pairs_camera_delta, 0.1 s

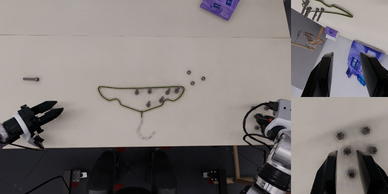R 377 64 701, 8 -34 94, 97 22 0, 25. L -256 28 623, 71 -44 56, -71 -46 53, 35. Camera 719, 5 -25 -97

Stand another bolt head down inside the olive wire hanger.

R: position x=+0 y=+0 z=+0 grip=+1 | L: position x=-28 y=+4 z=+4 rotation rx=+2.1 ry=-9.5 rz=+8.3 grip=+1
